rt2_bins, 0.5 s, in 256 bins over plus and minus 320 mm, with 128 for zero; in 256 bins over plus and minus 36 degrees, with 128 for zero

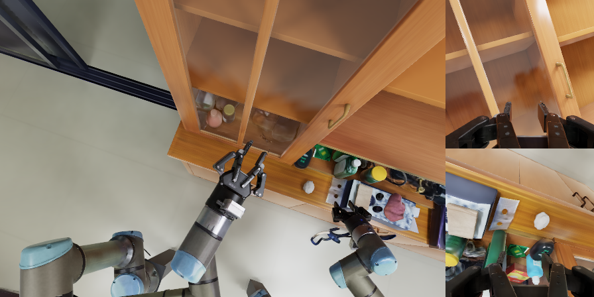R 563 -377 190, 58 22 -79, -36 93 0, 53. L 524 31 677, 98 -21 0, -20 -93 -32, 40. Camera 338 52 1363, 24 8 -97, 33 -94 0

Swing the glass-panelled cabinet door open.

0 115 166 130 134 112 138 117 146 79 120 77 140 118 138
